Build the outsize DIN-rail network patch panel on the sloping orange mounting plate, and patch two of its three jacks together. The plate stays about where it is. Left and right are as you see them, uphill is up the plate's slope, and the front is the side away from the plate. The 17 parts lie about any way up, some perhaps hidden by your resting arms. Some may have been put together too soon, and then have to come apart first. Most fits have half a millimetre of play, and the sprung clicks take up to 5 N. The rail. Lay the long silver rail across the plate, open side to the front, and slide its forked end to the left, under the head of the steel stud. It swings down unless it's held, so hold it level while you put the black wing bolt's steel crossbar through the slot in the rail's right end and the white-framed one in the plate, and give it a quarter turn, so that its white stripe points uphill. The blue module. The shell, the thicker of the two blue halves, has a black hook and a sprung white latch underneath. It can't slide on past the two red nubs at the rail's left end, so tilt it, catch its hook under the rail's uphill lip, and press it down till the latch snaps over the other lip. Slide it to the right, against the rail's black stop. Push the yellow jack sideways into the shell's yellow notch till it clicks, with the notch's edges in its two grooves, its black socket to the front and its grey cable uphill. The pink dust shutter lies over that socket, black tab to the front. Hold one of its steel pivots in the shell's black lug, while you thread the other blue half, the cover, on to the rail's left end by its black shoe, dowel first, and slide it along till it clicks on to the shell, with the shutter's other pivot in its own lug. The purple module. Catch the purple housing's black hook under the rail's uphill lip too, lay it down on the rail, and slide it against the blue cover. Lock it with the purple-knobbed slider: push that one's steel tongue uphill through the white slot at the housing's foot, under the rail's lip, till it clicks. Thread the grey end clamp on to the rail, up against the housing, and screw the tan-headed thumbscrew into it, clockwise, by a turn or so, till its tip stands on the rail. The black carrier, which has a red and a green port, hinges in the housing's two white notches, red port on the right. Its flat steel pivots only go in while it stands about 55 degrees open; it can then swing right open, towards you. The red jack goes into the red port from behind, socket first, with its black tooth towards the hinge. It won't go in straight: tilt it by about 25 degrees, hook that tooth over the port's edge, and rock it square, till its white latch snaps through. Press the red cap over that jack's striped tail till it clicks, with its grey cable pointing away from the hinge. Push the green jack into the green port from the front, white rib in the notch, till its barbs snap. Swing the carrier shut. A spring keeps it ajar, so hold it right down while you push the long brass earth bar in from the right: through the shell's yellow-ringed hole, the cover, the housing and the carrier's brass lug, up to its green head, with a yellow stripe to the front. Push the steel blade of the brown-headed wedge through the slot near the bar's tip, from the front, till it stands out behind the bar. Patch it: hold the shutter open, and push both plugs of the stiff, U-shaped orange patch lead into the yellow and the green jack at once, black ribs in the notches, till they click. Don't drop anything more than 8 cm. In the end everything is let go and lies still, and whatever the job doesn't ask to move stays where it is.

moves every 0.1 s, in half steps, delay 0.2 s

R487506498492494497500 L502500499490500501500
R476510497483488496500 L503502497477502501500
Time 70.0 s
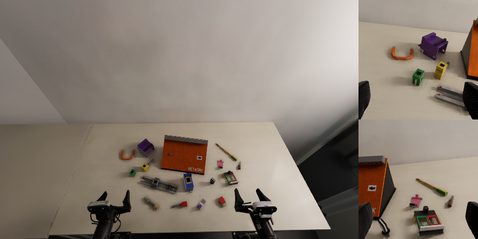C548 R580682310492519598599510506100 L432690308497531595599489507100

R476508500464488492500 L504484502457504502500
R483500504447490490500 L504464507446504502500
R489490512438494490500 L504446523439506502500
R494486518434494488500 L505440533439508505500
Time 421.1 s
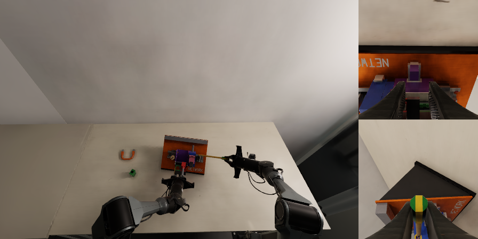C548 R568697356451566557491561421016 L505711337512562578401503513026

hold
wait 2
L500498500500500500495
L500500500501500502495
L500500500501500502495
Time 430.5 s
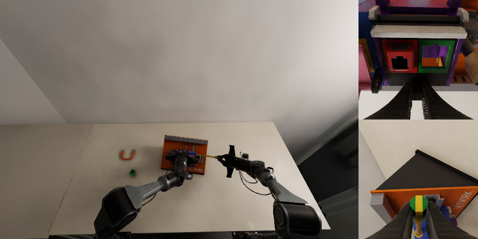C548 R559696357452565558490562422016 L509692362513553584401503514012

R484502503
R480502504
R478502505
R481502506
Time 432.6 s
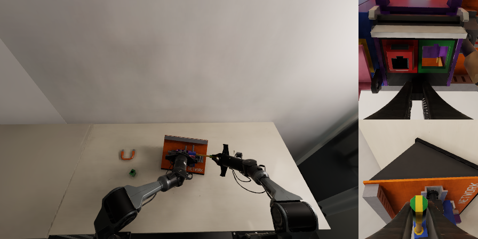C548 R550696359451565558491562422016 L509692362513553584401503514012

R473500505
R475500505
R474500504
R483500504
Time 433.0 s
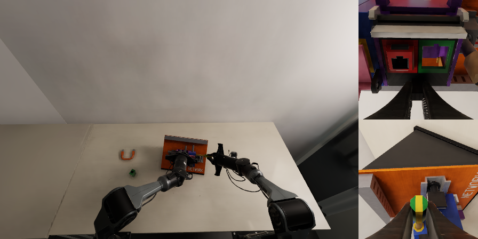C548 R544696359452566558490561422016 L509692362513553584401503514012

R487500503
R487500503
R484500503
R484500503
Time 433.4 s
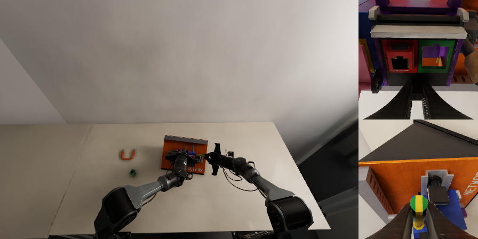C548 R540696360452566558490562422016 L509692362513553584401503514012

R484500503
R487500503
R493500504
R491500502
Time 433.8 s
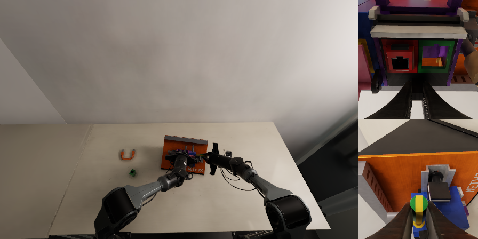C548 R538696360452566558490562422016 L509692362513553584401503514012

R493500501
R493500501
R493500501
R494500502
R493500501
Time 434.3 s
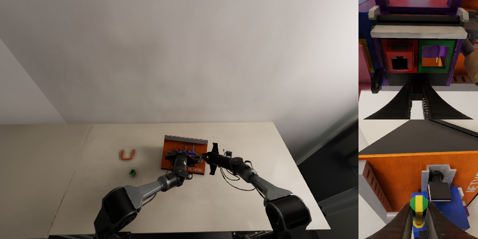C548 R538696360452566558490562422016 L509692362513553584401503514012

R494500500
R496500501
hold
hold
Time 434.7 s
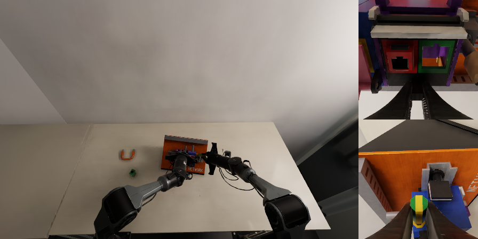C548 R537697360452566558490562422016 L509692362513553584401503514012

R504500499
R504500499
R504500499
R504500499
hold
R496500501
R487500500
R484500503502500499490
R479500503
R476500502503500500490
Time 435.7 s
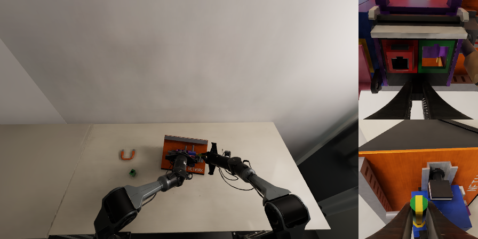C548 R536697360452566558490562422016 L509692362513553584401503514012

R471500503
R476500502
R483500502
R491500502
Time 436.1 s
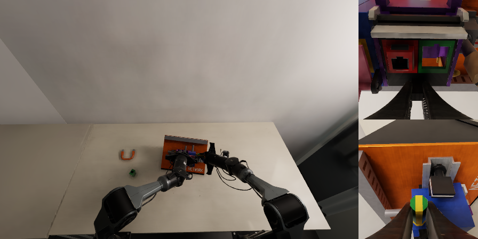C548 R534697361453566559491563423016 L509692362513553584401503514012

R493500501
R493500501
R493500501
R496500501
hold
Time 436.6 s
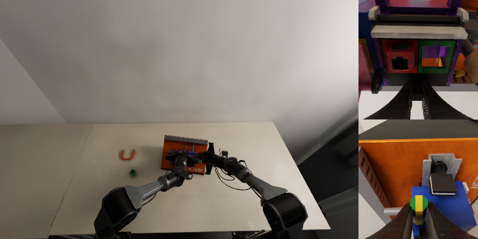C548 R533697361453565560491563423016 L509692362513553584401503514012

hold
hold
R500498500502500499515 L500500500500500500514
R500498500502500499515 L500500500500500500514
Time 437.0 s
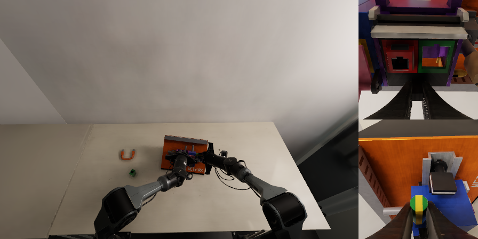C548 R532697361453565559490563423016 L509692362513553584401503514012

R500500500502500499512 L500492503502500499509
R504500502 L497490505
R504500502 L497492505
R503502500 L497492505
